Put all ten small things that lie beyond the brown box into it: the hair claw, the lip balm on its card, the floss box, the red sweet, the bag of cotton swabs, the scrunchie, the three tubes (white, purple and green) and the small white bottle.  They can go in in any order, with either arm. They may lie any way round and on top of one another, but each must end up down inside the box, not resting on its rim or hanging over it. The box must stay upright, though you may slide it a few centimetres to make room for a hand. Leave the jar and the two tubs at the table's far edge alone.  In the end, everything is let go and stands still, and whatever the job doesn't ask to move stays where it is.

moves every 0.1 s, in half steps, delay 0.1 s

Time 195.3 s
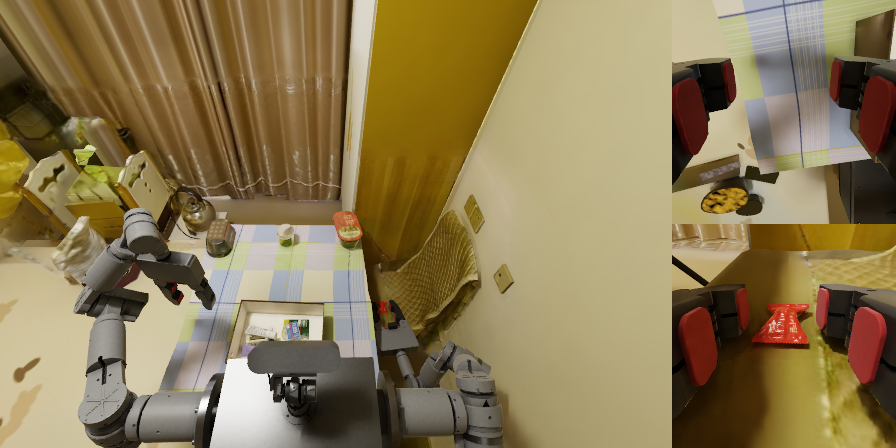C548 R576859431487535593599500514082e609756336 L382757379501600499598499482106e346692345

hold
R500500500500500500505
R500500500500500500508
hold
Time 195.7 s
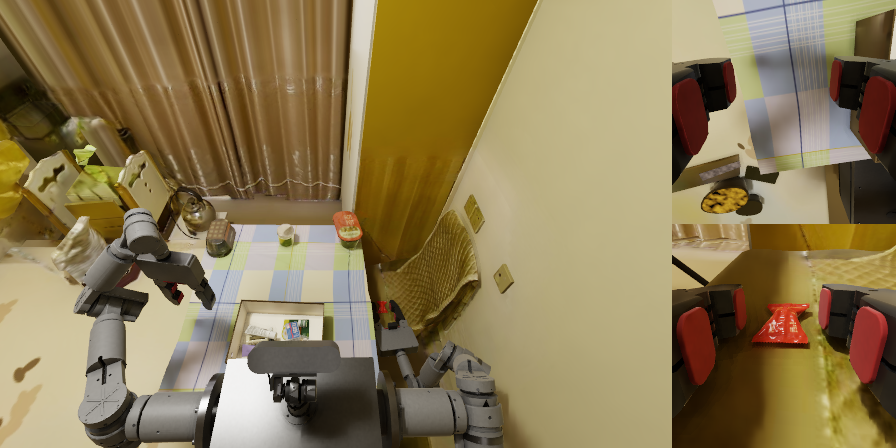C548 R576859430487535593599500514081e609756336 L382757379501600499598499482106e346692345

hold
R500500500500500500507
hold
hold
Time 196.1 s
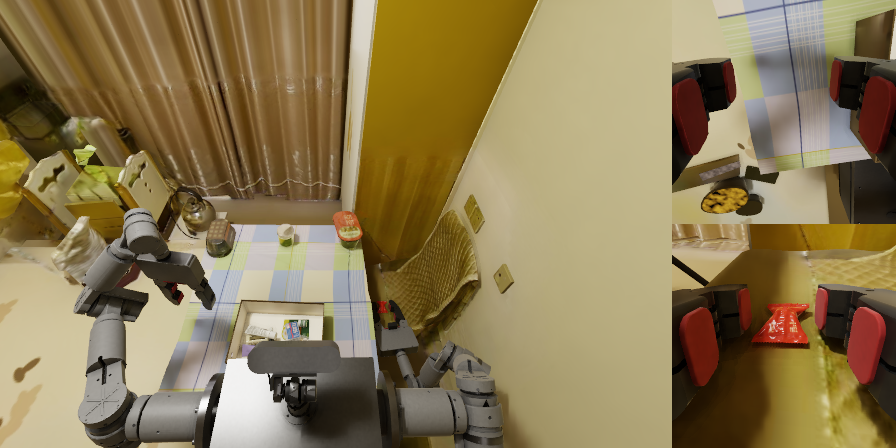C548 R576859430487535593599500514078e609756336 L382757379501600499598499482106e346692345

R500502498500500500495
R500504498500500500486
R500504500500500500505
R500502500500500500507
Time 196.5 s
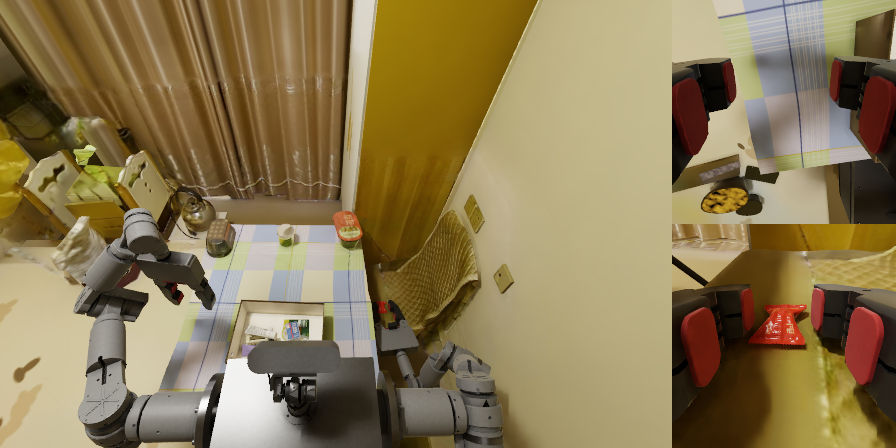C548 R576859431487535593599500514074e609756336 L382757379501600499598499482106e346692345

R500504500
hold
R500502500500500500508
hold
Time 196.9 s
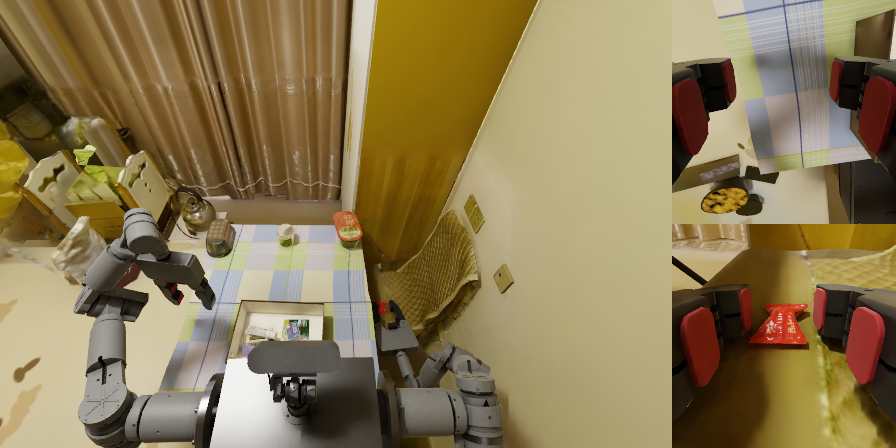C548 R576859431487535593599500514063e609757336 L382757379501600499598499482106e346692345

R500500500500500500505
hold
hold
R498500500500500500508
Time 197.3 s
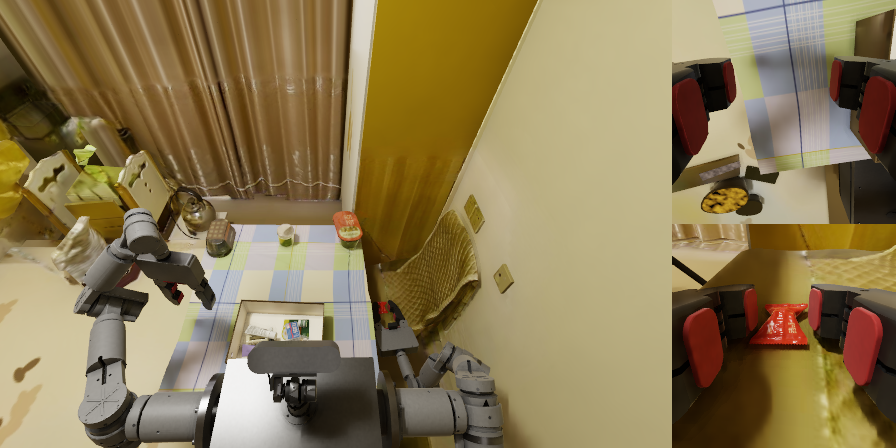C548 R577859431487535593599500514068e609757336 L382757379501600499598499482106e346692345

hold
hold
R500500500500500500509
hold
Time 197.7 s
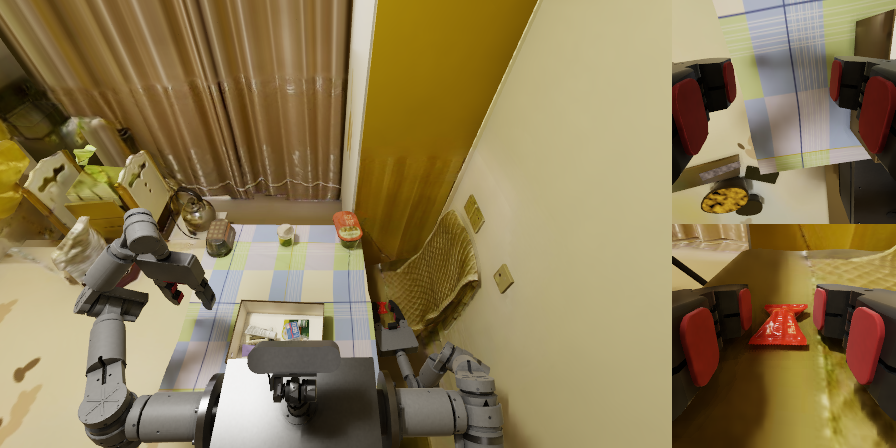C548 R576859431487535593599500514072e609757336 L382757379501600499598499482106e346692345

hold
R500500500500500500507
R500500500500500500506
hold
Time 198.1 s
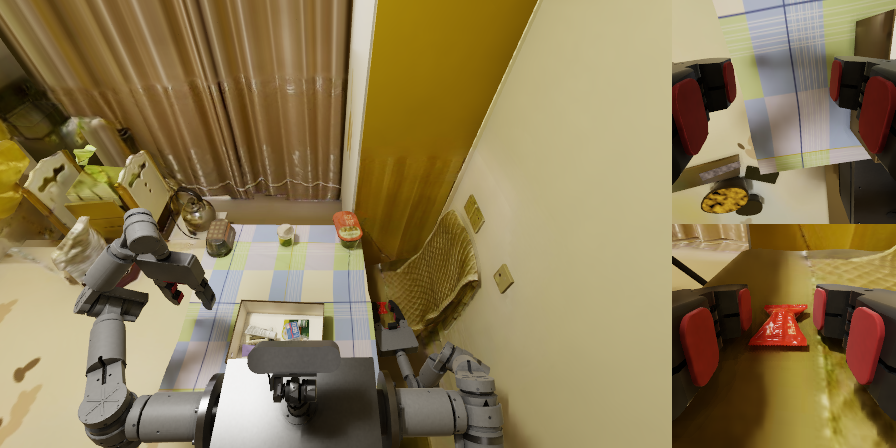C548 R576859431487535593599500514062e609757336 L382757379501600499598499482106e346692345

R500500500500500500505
R500500500500500500508
hold
hold
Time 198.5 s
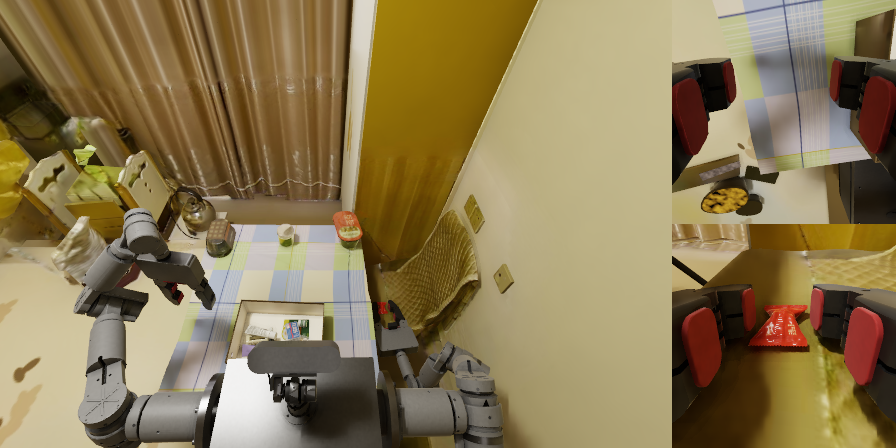C548 R576859431487535593599500514063e609757336 L382757379501600499598499482106e346692345

R500502500500500500510
hold
hold
R498500500500500500505
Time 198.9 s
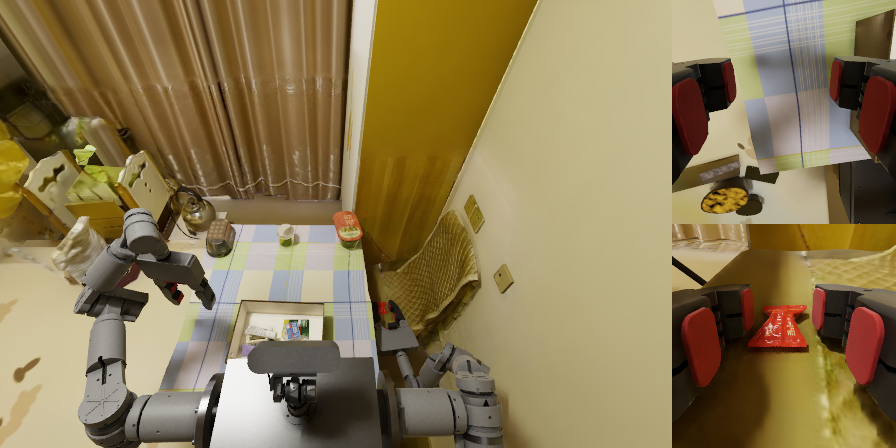C548 R576859431487534593599500514069e609757335 L382757379501600499598499482106e346692345

R500500498
R500500498500500500508
hold
hold
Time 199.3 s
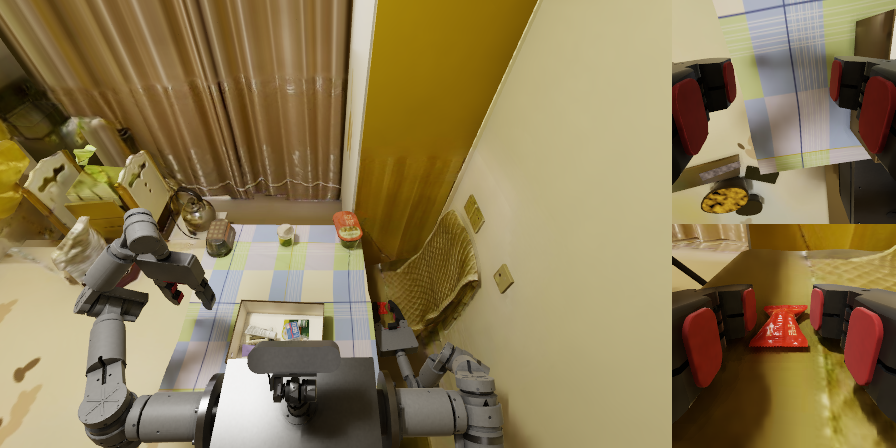C548 R576859431487534593599500514061e609757335 L382757379501600499598499482106e346692345

R500500502500500500509
hold
hold
R500500500500500500507
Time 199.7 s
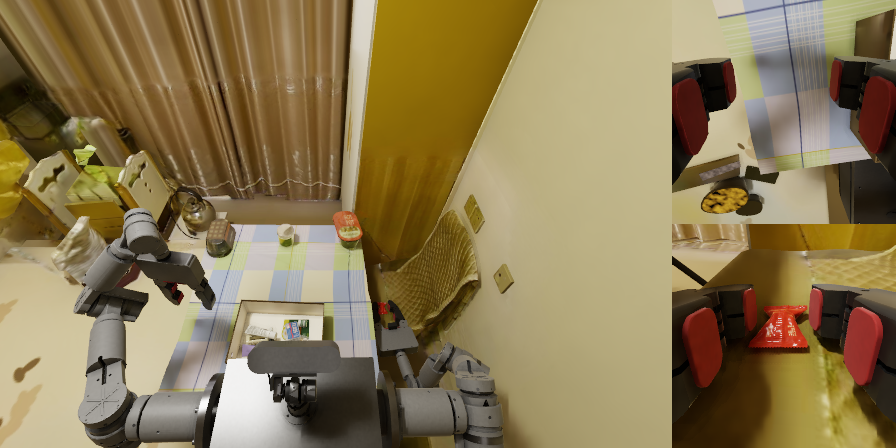C548 R576859431487534593599500514068e609757335 L382757379501600499598499482106e346692345

hold
hold
R500500498500500500506
hold
